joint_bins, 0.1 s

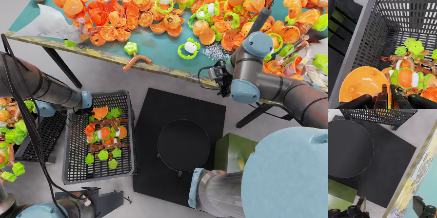R joints 71 -89 130 -139 -84 62, 466 -300 824, 17 4 -98, 97 16 17, 80. L joints 92 -39 112 -151 -111 -14, 490 353 531, -18 -36 -91, -33 90 -29, 7. Camera 82 -12 1490, 39 -6 -92, -8 -100 3

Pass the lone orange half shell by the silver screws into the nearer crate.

121 135 122 131 125 137 234 129 141 120 123 128 129 0
